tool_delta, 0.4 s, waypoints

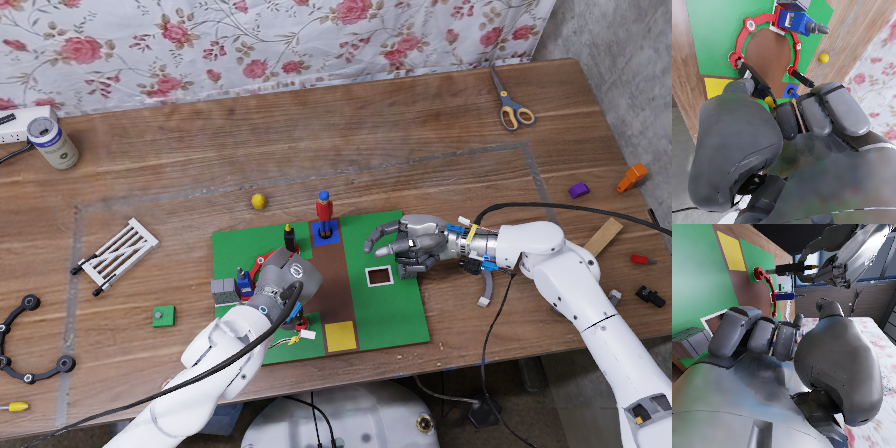R 68 861 383, -82 -4 -57, 40 -75 -53, 27, tips -68 -146 225, -64 -183 227, -24 -140 128, -9 -151 127, 10 -155 115. L -71 892 297, -26 96 5, 21 0 98, 16, tips -63 160 206, -63 184 206, -31 151 116, -11 156 108, 6 158 101. Camera 1037, 0 89 45, 100 0 0

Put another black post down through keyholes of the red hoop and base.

R500500500500500500503t500499500i500501500 L495499505499499500484r500500500
